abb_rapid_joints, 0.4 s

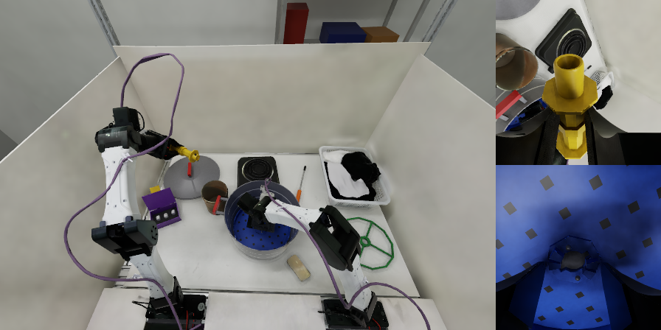R joints 50 123 89 -44 21 59, 300 6 24, 39 -8 -92, -20 -98 0, 63. L joints 14 110 135 -75 24 -59, 444 321 361, 67 -24 -70, 63 -33 71, 24. Camera -75 35 873, 65 4 -76, 3 -100 -2
T_ROB_R: MoveAbsJ [50.4,122.9,88.6,-44.0,21.3,59.4], vmax, fine, tool0;
T_ROB_R: g_MoveTo 62.8;
T_ROB_L: MoveAbsJ [13.8,110.1,135.1,-75.2,23.5,-58.7], vmax, fine, tool0;
T_ROB_L: g_MoveTo 23.8;

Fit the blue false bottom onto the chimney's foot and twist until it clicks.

T_ROB_R: MoveAbsJ [50.3,122.4,88.9,-44.8,21.7,59.6], vmax, fine, tool0;
T_ROB_R: g_MoveTo 61.5;
T_ROB_L: g_MoveTo 0.0;
